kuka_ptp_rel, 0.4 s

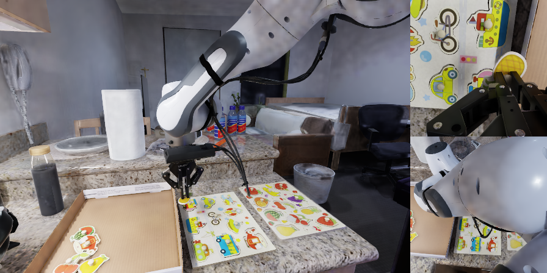R joints 16 20 7 -113 -5 132 33, 554 226 78, -3 -2 -100, 11 99 -2, 12. Camera 10 421 413, 87 -43 -25, -44 -90 0

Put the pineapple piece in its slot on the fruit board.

PTP_REL {A1 -3.82, A2 -8.36, A3 -4.18, A4 -11.76, A5 1.64, A6 3.17, A7 4.86}
GRIP(0.1)
